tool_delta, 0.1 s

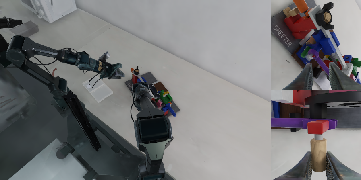R 26 803 470, 3 98 21, 47 17 -87, 19. L -80 732 623, 72 67 18, 69 -71 -13, 23. Camera 907, 0 81 58, 100 0 0

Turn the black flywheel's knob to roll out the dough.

R501511491500499501481 L500500500500500500501
